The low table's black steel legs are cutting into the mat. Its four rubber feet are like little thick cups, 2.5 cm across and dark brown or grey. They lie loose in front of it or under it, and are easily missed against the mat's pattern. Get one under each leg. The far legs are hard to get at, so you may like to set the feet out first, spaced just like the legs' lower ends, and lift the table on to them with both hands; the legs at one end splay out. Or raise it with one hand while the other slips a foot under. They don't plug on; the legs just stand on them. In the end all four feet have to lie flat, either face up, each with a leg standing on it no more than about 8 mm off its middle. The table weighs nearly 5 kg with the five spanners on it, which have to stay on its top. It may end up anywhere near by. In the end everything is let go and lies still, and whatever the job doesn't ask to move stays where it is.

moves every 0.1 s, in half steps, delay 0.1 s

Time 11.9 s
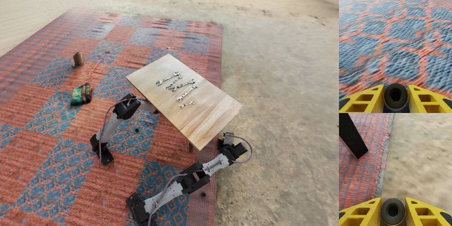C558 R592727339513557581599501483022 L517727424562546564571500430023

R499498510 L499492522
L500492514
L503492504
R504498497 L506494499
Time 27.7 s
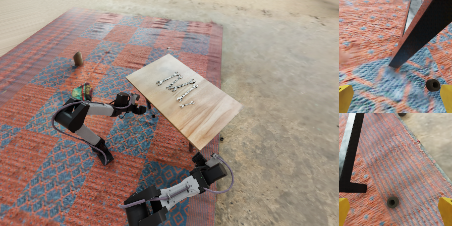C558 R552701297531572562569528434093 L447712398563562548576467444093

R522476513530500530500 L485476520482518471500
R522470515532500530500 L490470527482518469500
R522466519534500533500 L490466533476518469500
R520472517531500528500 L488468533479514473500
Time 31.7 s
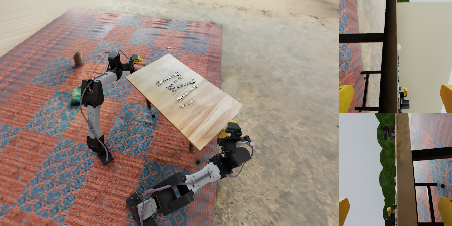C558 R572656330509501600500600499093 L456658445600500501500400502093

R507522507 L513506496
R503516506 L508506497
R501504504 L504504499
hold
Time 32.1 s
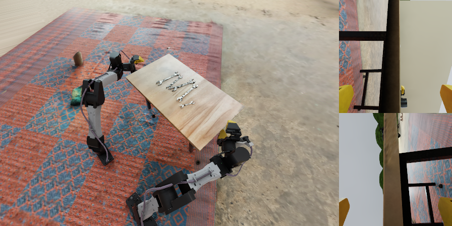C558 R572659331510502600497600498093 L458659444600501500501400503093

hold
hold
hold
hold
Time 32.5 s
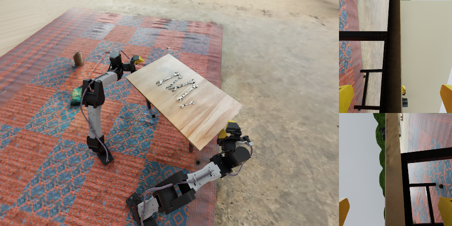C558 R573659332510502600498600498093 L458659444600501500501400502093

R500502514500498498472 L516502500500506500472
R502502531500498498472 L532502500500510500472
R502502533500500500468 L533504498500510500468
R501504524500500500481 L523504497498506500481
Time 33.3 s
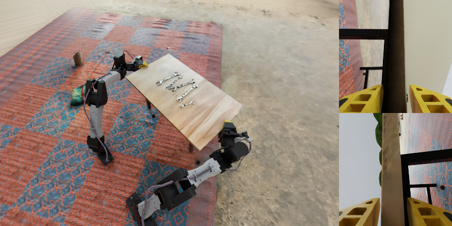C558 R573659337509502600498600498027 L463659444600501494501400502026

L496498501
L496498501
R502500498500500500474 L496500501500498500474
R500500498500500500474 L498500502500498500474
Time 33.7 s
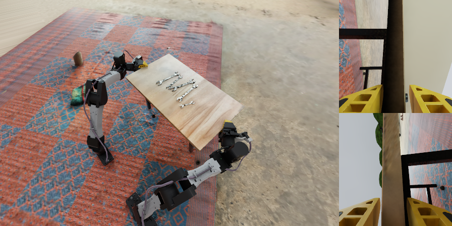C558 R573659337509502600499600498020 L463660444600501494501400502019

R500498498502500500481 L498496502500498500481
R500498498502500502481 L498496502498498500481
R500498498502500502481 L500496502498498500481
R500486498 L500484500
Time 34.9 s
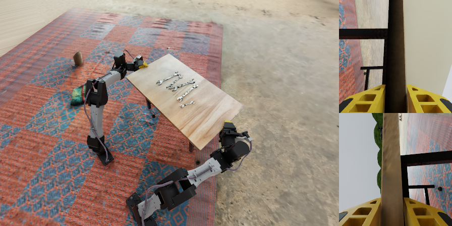C558 R573659337509503600500600497019 L464659444600501494501400501019

R494456499507498495490 L498454498506498497490
R494458499507498495490 L498458498508500497490
R496462497507498493490 L499458496508500497490
R496464497507498493490 L501462496510500497490
R494466497505498493490 L500462498511498495490
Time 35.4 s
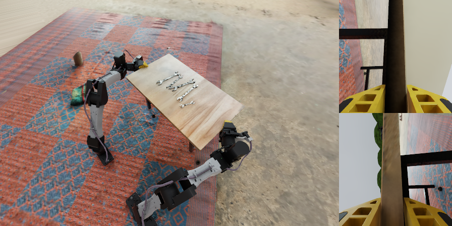C558 R573659337509503600500600497019 L464660444600501494501400501019

R494468499505500491490 L498464498511498495490
R494468499505500491490 L498466498510498497490
R494470497505500491490 L499468496510498497490
R497472496505500491490 L499468496510498497490
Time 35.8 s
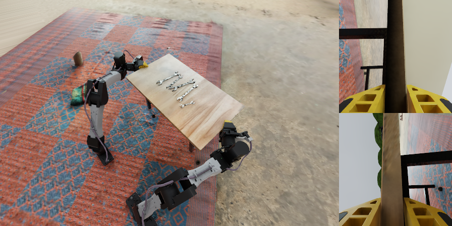C558 R573659337509503600500600497019 L464660444600500493500400500019

R497472496505500491490 L499470496510498497490
R494472497505500491490 L499470496510498497490
R494472497505500491490 L499470496510498497490
R494472497505500491490 L499470496508498497490
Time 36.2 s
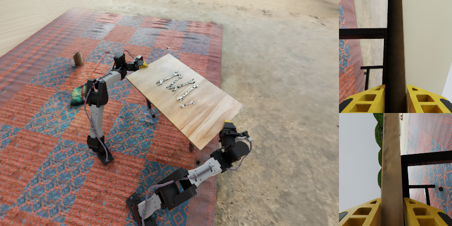C558 R573659337509502600500600498019 L464660444600500493500400500019

R495472495503500492490 L499468496510498497490
R494474497503500492490 L499470496508498497490
R494474497503500492490 L498470498508498497490
R494474497503500492490 L499470496508498497490
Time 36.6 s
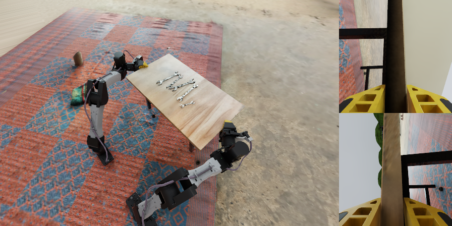C558 R573659337509502600500600498019 L464660444600500493500400500019

R494476497503500492490 L499472496508498499490
R494476497503500492490 L499472496508498499490
R496476497503500492490 L499472496508498499490
R496476497503500494490 L499472496508498499490
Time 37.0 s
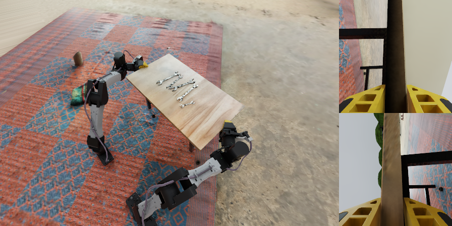C558 R573659337509502600501600498019 L464660444600500493500400501019

R496478497503500494490 L499472496508498499490
R496478497503500494490 L499472496508498499490
R496478497503500494490 L498474498508498497490
R496480497 L501474496508500497490
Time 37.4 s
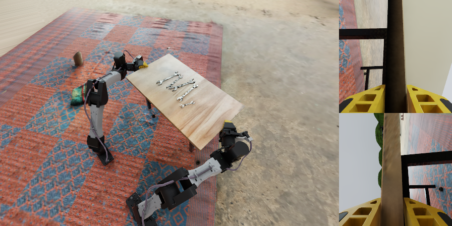C558 R573659337509502600501600498019 L464660444600500493500400500019

R496480497 L501476496506500499490
R496480497 L498476498506500499490
R494480497 L498474498508500497490
R494480499 L498476498508500499490
R496482499 L501478496506500499490
R496482497 L500476498508500499490
R496482497 L500476498506500499490
R496482497 L500478498506500499490
R496484499 L498478498506500499490
R496484499 L500478498506500499490
R496484497 L500478498506500499490
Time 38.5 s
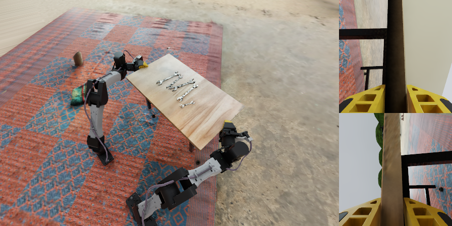C558 R573659337509501600501600498019 L464660444600500493500400500019

R496484497 L500478498506500499490
R496484497 L498478498506500497490
R496484499 L498480498506500497490
R496486499 L500480498
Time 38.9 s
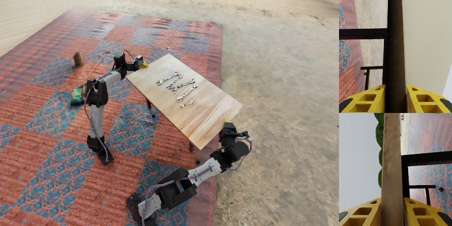C558 R573659337509501600501600499019 L464659444600500493500400500019

R496486497 L501482496
R498484498 L500484498
R496486499 L500484498
R496486499 L498482498
R498486498 L498484498
R498486498 L500484498
R498486500 L501484496
R498486500 L500484498
R498488498 L498484498
R498482498 L498478498
R498478500 L500474498
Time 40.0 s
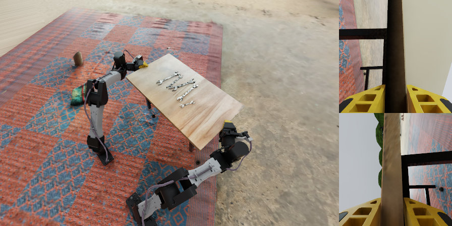C558 R573659337509502600501600498019 L464659444600500493500400500019

R498472500 L500466498506500499490
R500466500 L500460498508500499490
R502458500 L500450498508500499490
R502450500 L501444496508500497490
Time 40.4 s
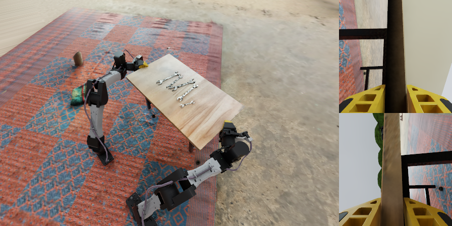C558 R573658336509503600499600497019 L464659444600501493501400502019

R504448503505500495490 L499440496510498497490
R504444503505500495490 L499436496510498497490
R506446503507500495490 L499438496513498496490
R506448503507500493490 L499438496513498496490
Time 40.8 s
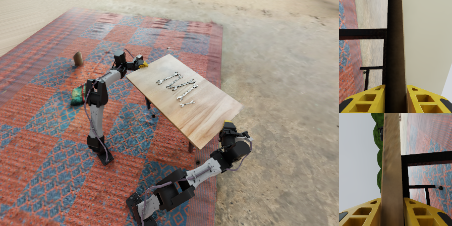C558 R573658336510504599499600496019 L464659444600502493502400503019

R506448503507500493490 L499440496513498496490
R506450503507500493490 L499440496513498496490
R506450503507500493490 L499440496513498496490
R506450503507500493490 L499440496513498496490
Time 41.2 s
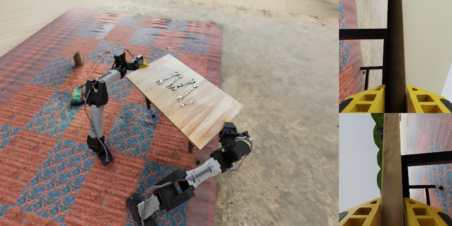C558 R573657336510504599499600496019 L464659444600502493502400503019

R504450503507500493490 L499440496513498496490
R504454503507500493490 L499442496513498496490
R504460503507500495490 L497448496513498496490
R502474500504500497490 L497458494510498497490
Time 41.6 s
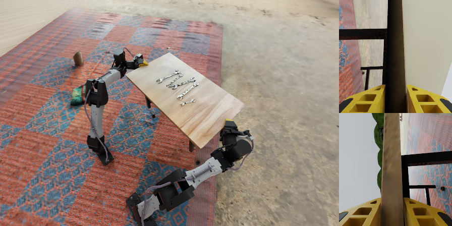C558 R573654337510503600500600497019 L464656445600501493501400502019

R502484500 L497466494510500497490
R502490500 L497472494510500497490
R500490502 L497474494510500499490
R500494500 L497476494508500499490
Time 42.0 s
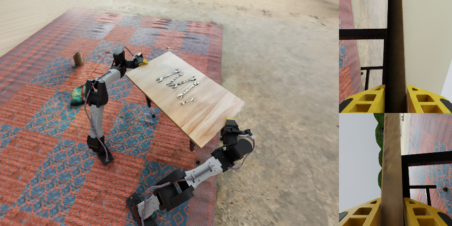C558 R573652337509502600500600498019 L464654445600500493500400502019

L497478494510500499490
L497480494508500499490
L497480494508500499490
L497480494508500499490
L497480494508500499490
L497478494508500499490
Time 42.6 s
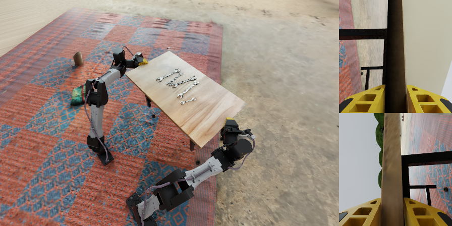C558 R573652337509502600500600498019 L464654445600501493501400502019

L497478494508500499490
L497478494508500499490
L497480494508500497490
L497480494508500497490
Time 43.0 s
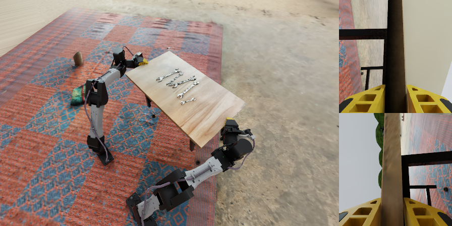C558 R573652337509502600500600498019 L464654445600501493501400501019

L497482494506500499490
L497488494
R500504500 L497486494506500499490
L497484494506500499490
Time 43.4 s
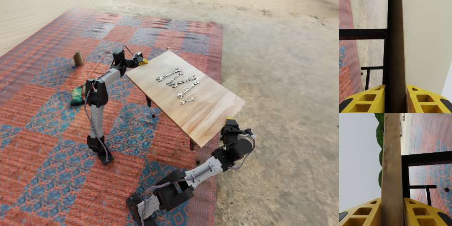C558 R573651337509501600501600499019 L464653445600500493500400501019

L497484494506500499490
L497486494
L499486494
L499486494
L497486494
L497486494
L499486494
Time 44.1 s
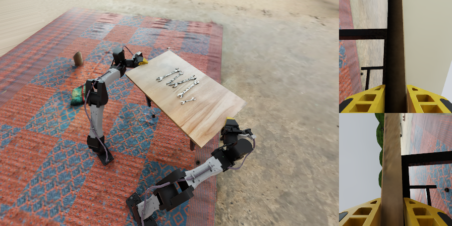C558 R573651337509501600501600499019 L464653445600500493500400501019

R502504498 L499486490
R503504494 L502486488
R503504494 L502486486
R505504493 L502486484
R505504491 L504486482
R506504489 L505484480
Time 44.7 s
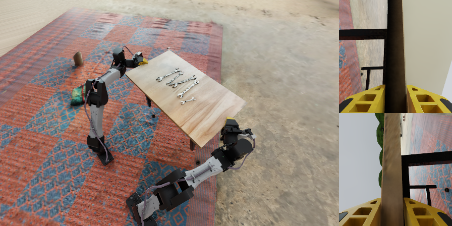C558 R573651337509501600501600499019 L464653445600500493500400500019

R506504487 L505482478
R508504485 L507480477
R508504483 L507478475
R509504481 L510474473
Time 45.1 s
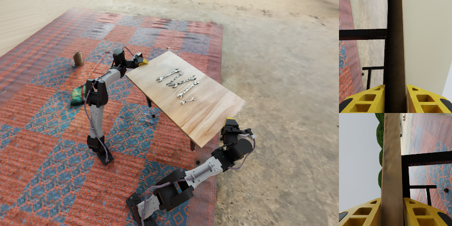C558 R573651337509501600502600499019 L464655445600500493500400499019

R511504479 L510472471
R511502475 L512468467
R514502474 L513466463
R514502472 L513462461
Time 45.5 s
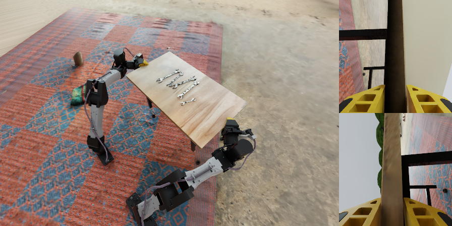C558 R574651336510501600503600498019 L465656444600500493500400499020

R514500470 L513458459
R514500468 L514456457
R514500468 L514456457
R515500466 L514456455
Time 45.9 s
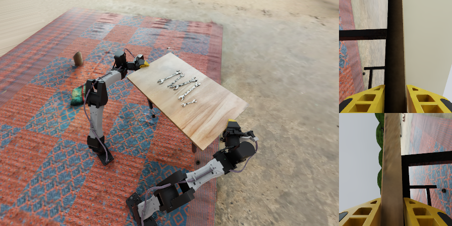C558 R575651333510501600503600498019 L466656441600500493500400499020

R515500466 L514458455
R515500466 L512458455
R515500466 L512458455
R515500466 L512458455
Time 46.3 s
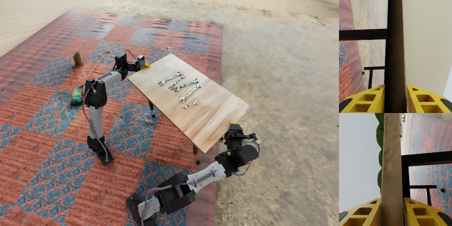C558 R577651330510501600503600498019 L468656438600501493501400499020

R515500466 L512458455
R513500465 L512460455
R513500465 L512462457
R513502465 L514464457
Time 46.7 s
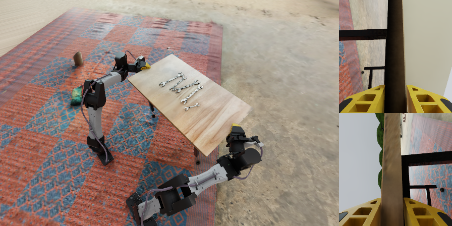C558 R578651327509501600503600499019 L469655434600501493501400498020

R513502465 L513470459
R513506465 L513474459
R513508465 L515478462
R512512467 L515484464
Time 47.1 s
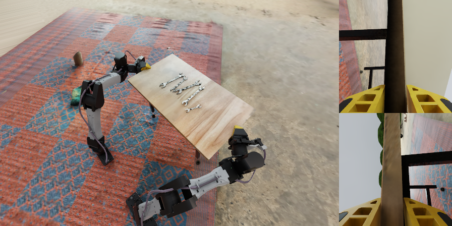C558 R579649323509499600503600500019 L470652430600500494500400497020

R510514473 L514488472
R509516475 L514494472
R509518475 L514496472
R509518479 L511496475
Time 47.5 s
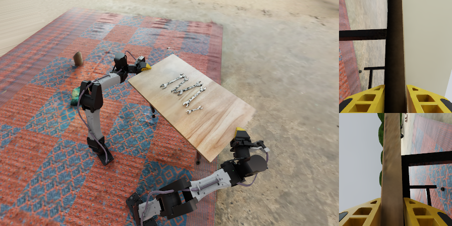C558 R580648321509499600503600501019 L471651428600500494500400497020

R509518477 L511496477
R509518475 L513496476
R509518477 L513496476
R509518477 L513496476
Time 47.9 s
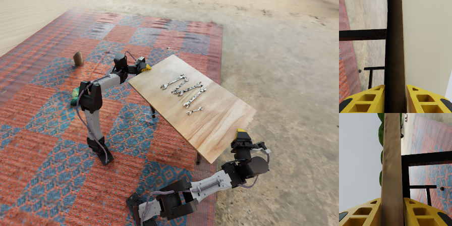C558 R581648319509499600503600501019 L471651426600500494500400496020

R509518481 L511496479
R506518485 L511498481
R506518487 L508498485
R506520489 L508498485
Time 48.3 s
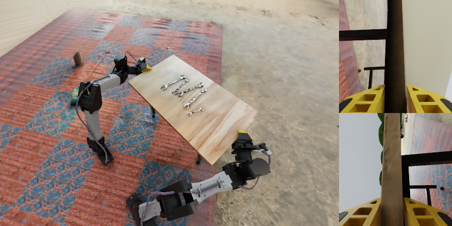C558 R581648318509499600503600501019 L472651426600500494500400496020

R506520489 L508498485
R506518489 L508498485
R505518491 L508498489
R503518492 L505498493
R503518494 L503496494
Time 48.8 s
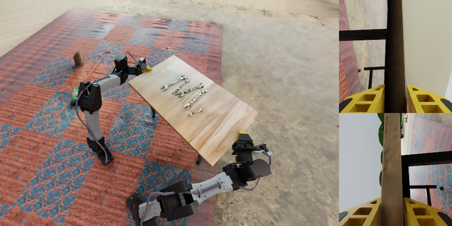C558 R581648317509499600503600500019 L472651425600500494500400497020

R503518496 L501496496
R500518498 L498496498
R500518498 L498496498
R502518498 L498496498
R500516498 L500496498
R500518498 L500496498
R500518498 L498496498
R500518498 L498494498
R500518498 L500496498
R502518498 L500496498
R502516498 L500494498
R502518498499502506506 L500494498498500502505
R502516498499502506500 L500494498
R502516498497502506508 L500494498498500502507
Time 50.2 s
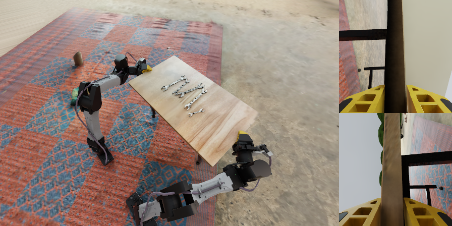C558 R582648317509499600503600500019 L472651424600501494501400497020

R502516498497502506500 L502496500
R502516498497504506514 L502496500498498502509
R502512498499504506500 L502492500
R500512498499504504492 L502492500498500502514
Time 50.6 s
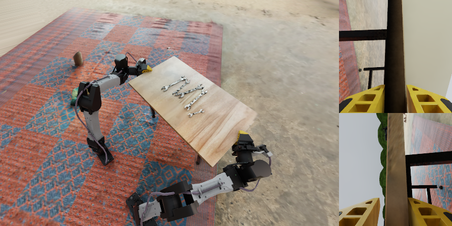C558 R582649317509500600501600500035 L473652424600502495502400498020

R500510498497502504485 L500488498
R500512498 L501488496
R500510498500504502504 L501486494502504498494
R500506498500504502507 L501486494
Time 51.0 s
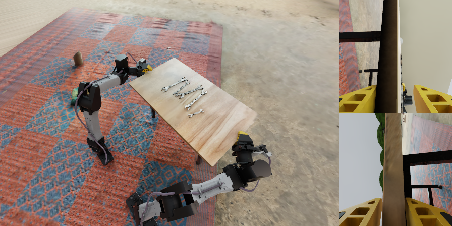C558 R582650317509501600501600499025 L473652425600503496503400499034

R500508498 L501486496
R500508498499504504505 L501488496500502498507
L501488496500502498507
R500500498500504502506 L501490496500500500508
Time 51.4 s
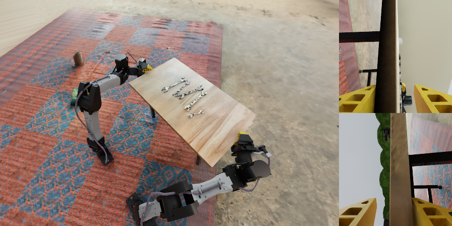C558 R582652317510501599499600499037 L473652425600502496502400499041

R498490498 L501490496
R498488498 L498490498
R498486500 L498488498
R498486498 L498488498
